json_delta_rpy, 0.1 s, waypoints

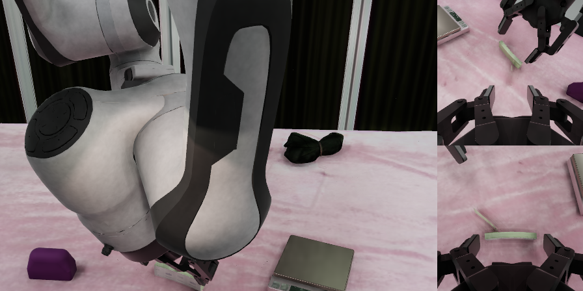R 369 68 35, 47 -17 -87, -33 -95 1, 85. L 482 120 79, -60 -25 -76, -53 84 14, 45. Camera -133 -56 485, 88 11 -46, 13 -99 0

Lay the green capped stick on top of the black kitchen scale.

{"right": {"position": {"x": 2.9, "y": 0.4, "z": -5.6}, "rotation": {"roll": 0.4, "pitch": 0.1, "yaw": 0.9}}, "left": {"position": {"x": 0.2, "y": 0.5, "z": 0.2}, "rotation": {"roll": 0.0, "pitch": 0.1, "yaw": 0.6}, "grip": 0.53}}
